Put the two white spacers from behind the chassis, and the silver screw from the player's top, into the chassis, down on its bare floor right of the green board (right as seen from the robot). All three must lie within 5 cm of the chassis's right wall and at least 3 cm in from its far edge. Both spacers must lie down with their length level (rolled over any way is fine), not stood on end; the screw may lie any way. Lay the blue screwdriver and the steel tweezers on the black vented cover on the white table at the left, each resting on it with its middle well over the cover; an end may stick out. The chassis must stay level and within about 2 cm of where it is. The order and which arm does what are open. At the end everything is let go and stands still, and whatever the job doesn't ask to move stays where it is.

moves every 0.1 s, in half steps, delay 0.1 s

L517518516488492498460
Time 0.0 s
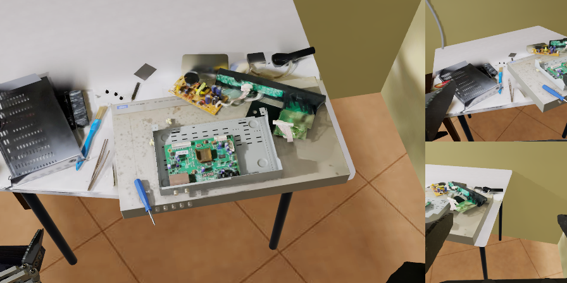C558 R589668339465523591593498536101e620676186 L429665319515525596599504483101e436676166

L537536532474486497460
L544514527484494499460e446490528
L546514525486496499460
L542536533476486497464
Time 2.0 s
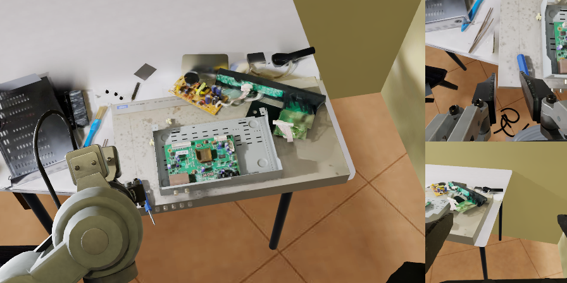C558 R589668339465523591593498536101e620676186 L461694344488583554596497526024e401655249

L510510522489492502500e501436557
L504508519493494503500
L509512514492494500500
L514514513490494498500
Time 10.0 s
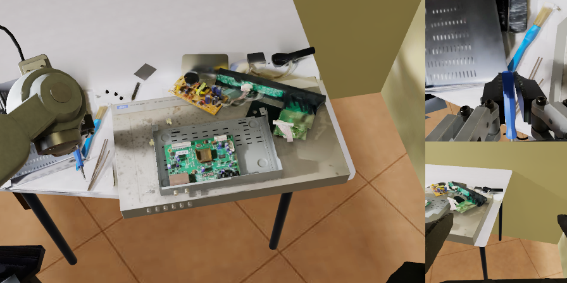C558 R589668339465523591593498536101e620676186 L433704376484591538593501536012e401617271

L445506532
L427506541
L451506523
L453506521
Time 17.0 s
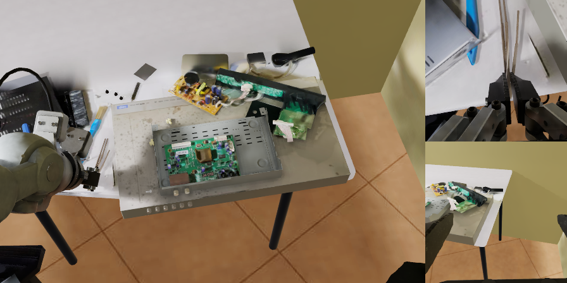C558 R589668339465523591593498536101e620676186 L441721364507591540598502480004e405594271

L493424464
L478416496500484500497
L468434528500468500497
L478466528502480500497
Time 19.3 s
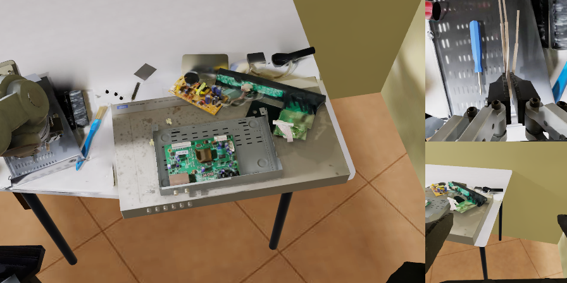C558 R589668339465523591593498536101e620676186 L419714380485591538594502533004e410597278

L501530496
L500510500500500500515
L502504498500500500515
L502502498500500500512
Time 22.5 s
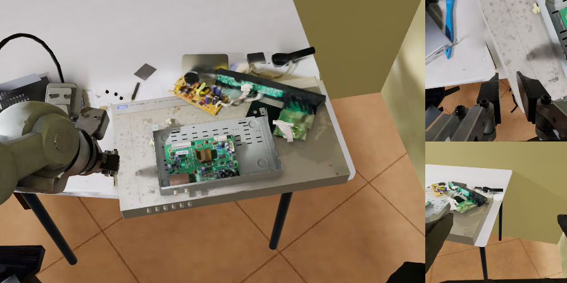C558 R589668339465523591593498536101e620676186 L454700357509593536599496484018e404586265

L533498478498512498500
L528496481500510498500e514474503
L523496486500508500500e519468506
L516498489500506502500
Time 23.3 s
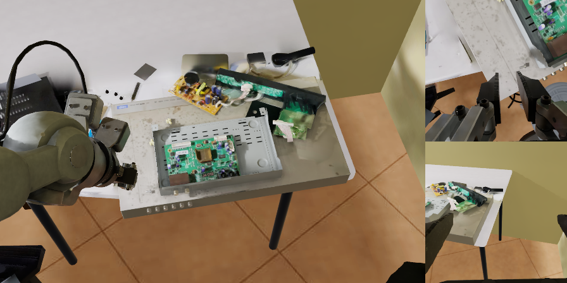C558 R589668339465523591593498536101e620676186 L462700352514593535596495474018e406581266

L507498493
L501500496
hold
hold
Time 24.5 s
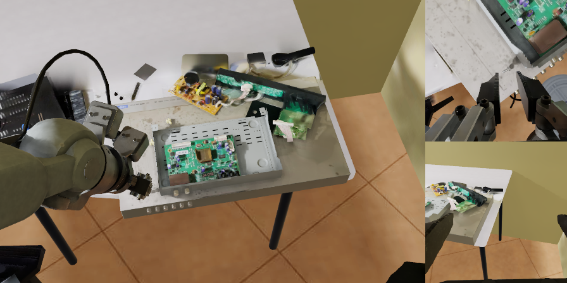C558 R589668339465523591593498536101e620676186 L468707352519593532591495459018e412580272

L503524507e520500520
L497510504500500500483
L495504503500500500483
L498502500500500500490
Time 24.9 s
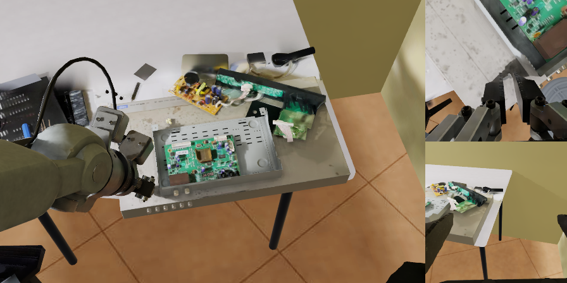C558 R589668339465523591593498536101e620676186 L470711353520593532591495459010e414582275

L498502500500500500493
L498502500500500500493
L498504500498498500493
L492476490
L485450483
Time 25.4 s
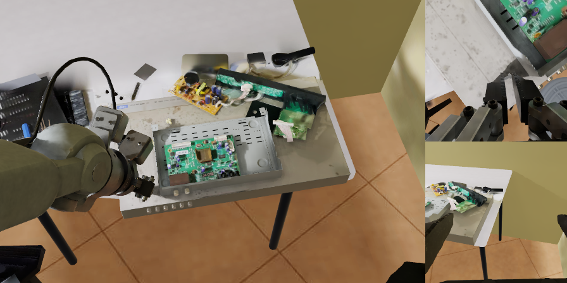C558 R589668339465523591593498536101e620676186 L469710353520593532591494459008e414581275

L485438485
L489444484
L494468489e502472480
L499488496e507484495
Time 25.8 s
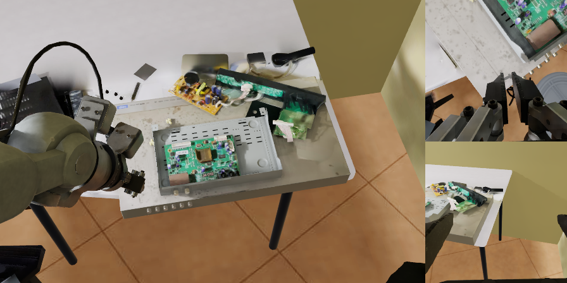C558 R589668339465523591593498536101e620676186 L467700350520593532591494460008e411576268

hold
hold
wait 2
L526502511502498502493
L555502523
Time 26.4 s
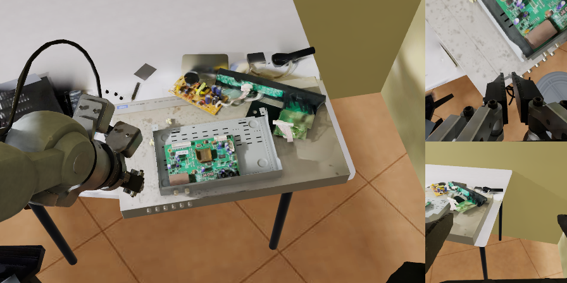C558 R589668339465523591593498536101e620676186 L467699350519593532592495461008e413574269

L572502526502498502493
L566502529
L568502530502496502493
L567502532
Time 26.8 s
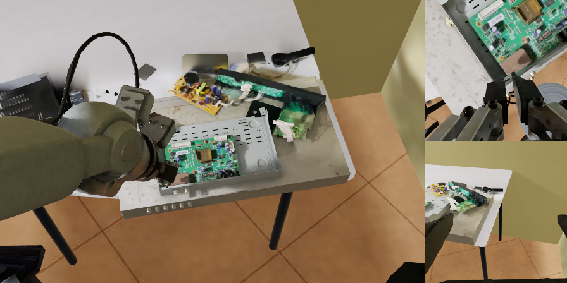C558 R589668339465523591593498536101e620676186 L480700354517593533593496463008e422574277

L570502530502496502493
L568502530
L568502530502496502493
L567502532
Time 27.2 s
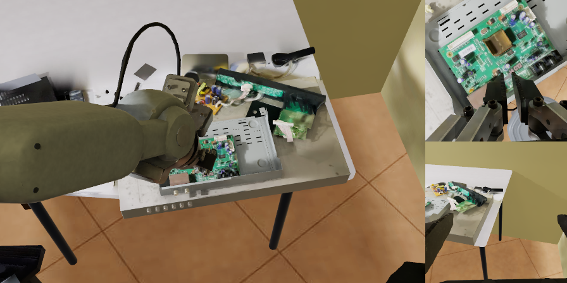C558 R589668339465523591593498536101e620676186 L494700360514593534594498466008e432575285

L570502530502496502493
L567502532502496502493e524548535
L569502532502496502493e515564536
L574506529500494500493
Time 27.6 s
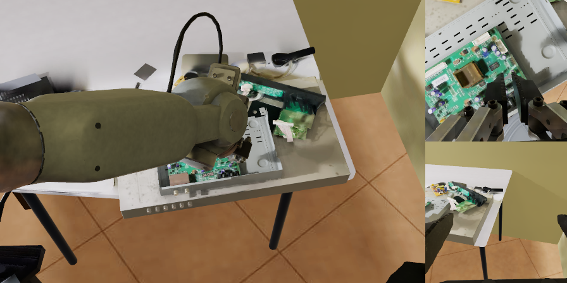C558 R589668339465523591593498536101e620676186 L505700365511593535595501468008e441579291

L574506527
L555528523502498500493e520572531
L533550519e500594529
L520548500
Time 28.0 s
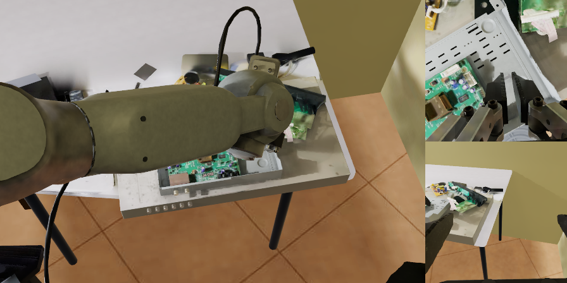C558 R589668339465523591593498536101e620676186 L518703371509592537595503470008e447590298

L510524500
L503510505
L502508502500498500514e489530502
L500504500500498500512e487528502
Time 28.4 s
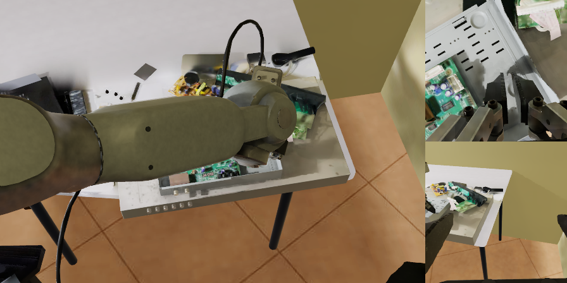C558 R589668339465523591593498536101e620676186 L520708371509593536596502471009e447597299

L502502498498498498510
hold
hold
hold
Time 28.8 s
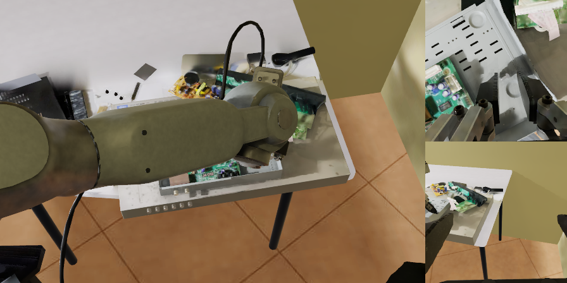C558 R589668339465523591593498536101e620676186 L520708371509593536596502472019e445600300

hold
L498486502
L498470502
L479452514502486500500
L459444522502472500500e471508492
L470462519502480500500e474518495
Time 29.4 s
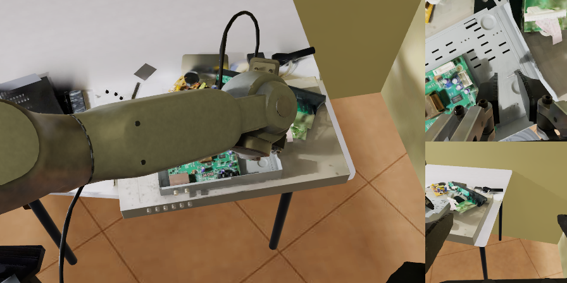C558 R589668339465523591593498536101e620676186 L517703372506593536598502479019e444598299

L499488504501494496500
L507502497
hold
hold
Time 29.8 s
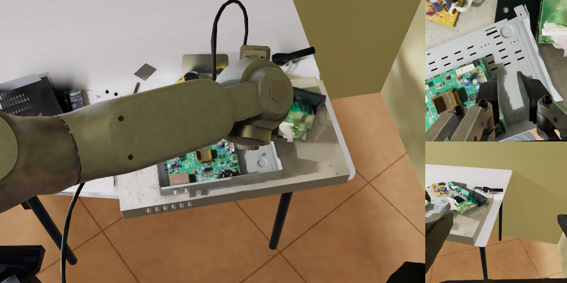C558 R589668339465523591593498536101e620676186 L514699373504593537599502484019e440600298

hold
L474500509
L445500520
L437502520
L438500523e466516487
L438498525e464516485
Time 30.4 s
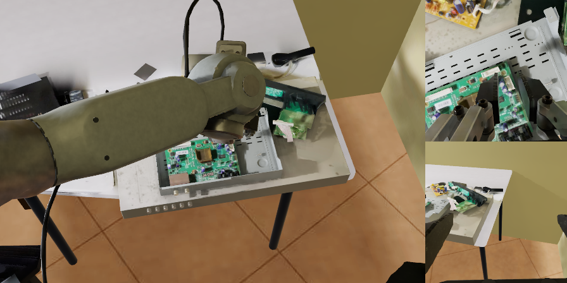C558 R589668339465523591593498536101e620676186 L505700376504593537599502484019e435600296

L443500521
L443500519
L443500519
L441500521
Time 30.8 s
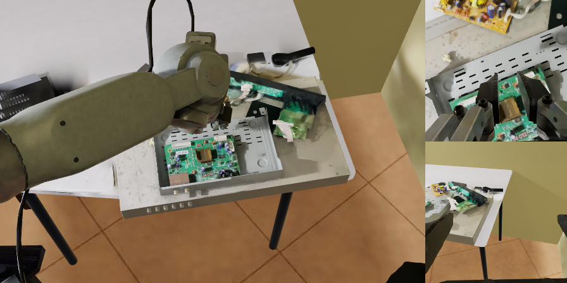C558 R589668339465523591593498536101e620676186 L494699380505593537599501484019e429602293

L465500513e501478496
L474500509e506472499
L471496513
L467496514
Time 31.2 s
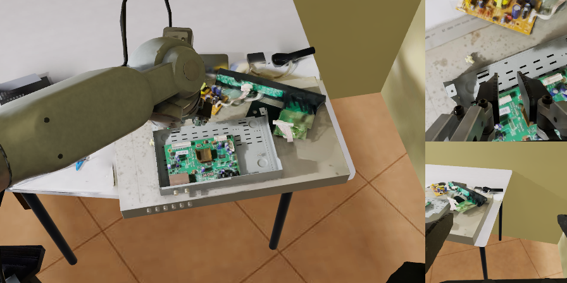C558 R589668339465523591593498536101e620676186 L487700383505593537599501484019e427599292

L471498511
L478498508e510474500
L482498509e516468501
L480494510
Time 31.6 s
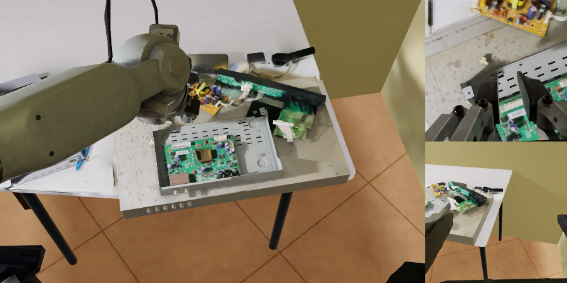C558 R589668339465523591593498536101e620676186 L483700384505593537599501484019e427597291

L482496509
L484498507
L487498506e514478501
L491498502e516476503
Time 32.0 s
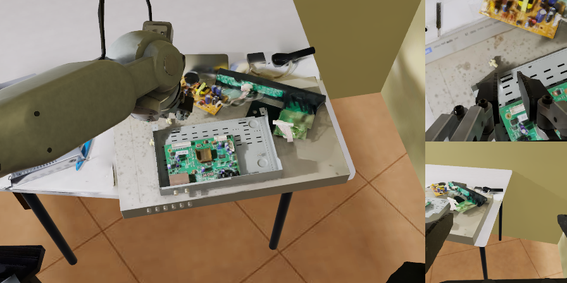C558 R589668339465523591593498536101e620676186 L481700385505593537599501484019e428595291

L495494505
L497496504
hold
hold
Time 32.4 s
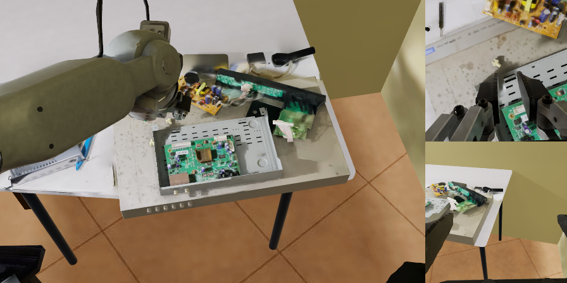C558 R589668339465523591593498536101e620676186 L479700386504593537599502484019e429593291

hold
L489518514
L481540525
L483558523
L494560519e532528523
L502540513e531512518
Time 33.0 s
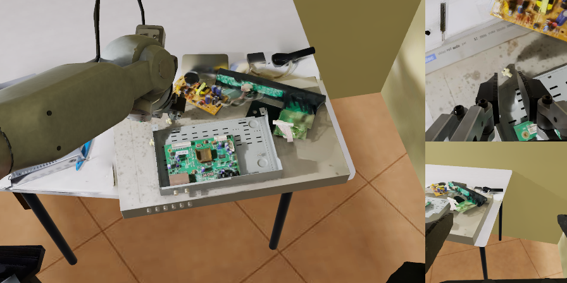C558 R589668339465523591593498536101e620676186 L477707390505593538599501484019e431596293

L497524506
L495510503498498502481
L500506500498498502481
L500502500500500500489
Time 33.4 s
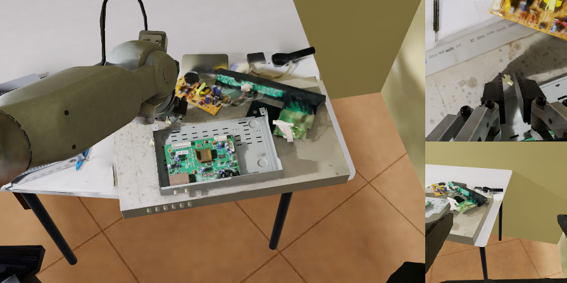C558 R589668339465523591593498536101e620676186 L477711391504593537599502485012e435598295

L500502498500500500490
L500504498500500500490
L500504498
L498476487
L498450477
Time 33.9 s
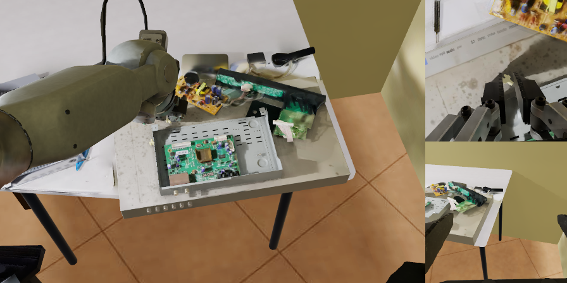C558 R589668339465523591593498536101e620676186 L477710391504593537599502485011e435597295

L522436480500516500490
L551440481500534500490
L539466487500524500490
L513488494e509482498
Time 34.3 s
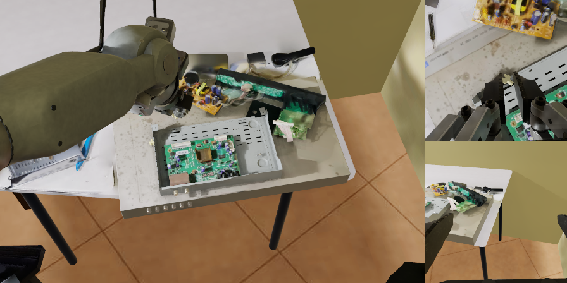C558 R589668339465523591593498536101e620676186 L482700388508593536596502472011e433591292

Le508488500
hold
hold
hold
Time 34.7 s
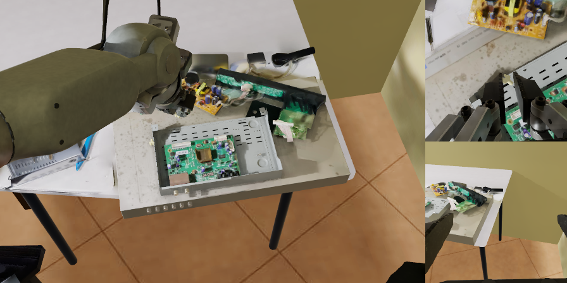C558 R589668339465523591593498536101e620676186 L483699387509593536596502471011e434589292

hold
L530500492500504500490
L558500483500506500490
L576502476500510500490
L548500485500508500490
L543500486500506500490
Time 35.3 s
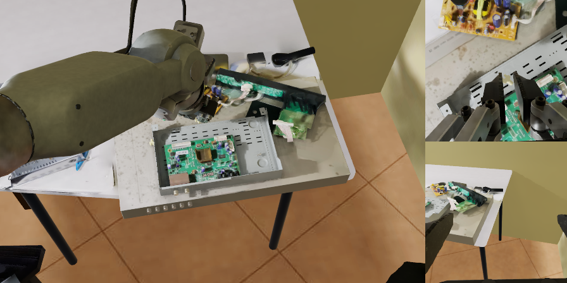C558 R589668339465523591593498536101e620676186 L493700384511593535594502466011e438588294

L556500485500506500490e531488508
L578500477500510498490e538490512
L546500485500508500490
L540502485500506500490
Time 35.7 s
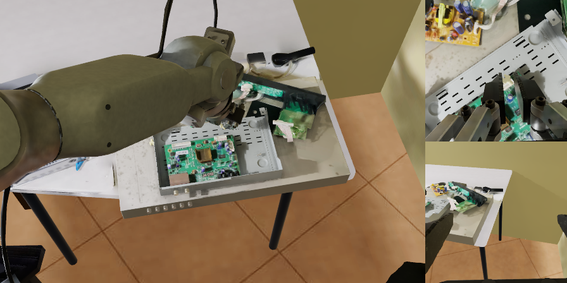C558 R589668339465523591593498536101e620676186 L504700381513593535592501462011e443587295

L556502485500506500490
L576504478500510500490
L548504485500508500490
L529530487
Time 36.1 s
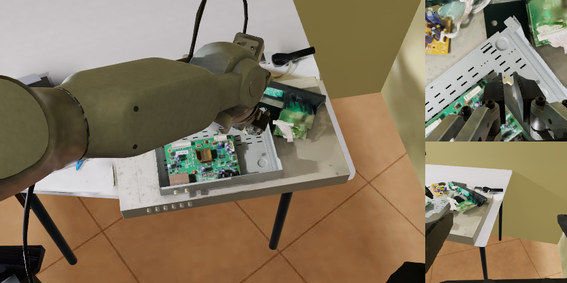C558 R589668339465523591593498536101e620676186 L515700378515593534590501457011e448587297

L524552491500502500490
L521548488e505542515
L505528495e495532507
L499512504
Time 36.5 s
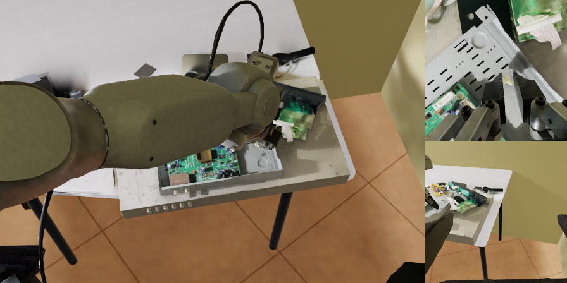C558 R589668339465523591593498536101e620676186 L520707376515593534589502455011e450591299

L497508504500500500514
L498504502500500500509
L500502500500500500507
hold
